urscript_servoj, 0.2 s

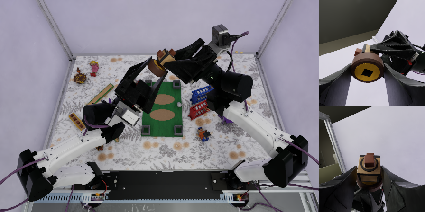R joints 36 78 71 64 -35 64, 196 -5 558, 2 73 68, 94 23 -27, 38. L joints -51 66 55 65 17 38, 181 26 539, 12 -63 77, -35 -75 -56, 51. Camera -169 11 944, 51 1 -86, 1 -100 -1
servoj([0.6248, 1.3580, 1.2358, 1.1240, -0.6151, 1.1128]) # right
rq_move(147) # right
servoj([-0.8892, 1.1461, 0.9633, 1.1284, 0.3029, 0.6559]) # left
rq_move(111) # left

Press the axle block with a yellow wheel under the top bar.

servoj([0.6247, 1.3589, 1.2352, 1.1196, -0.6120, 1.1131]) # right
rq_move(148) # right
servoj([-0.8918, 1.1501, 0.9613, 1.1242, 0.3035, 0.6489]) # left
rq_move(225) # left
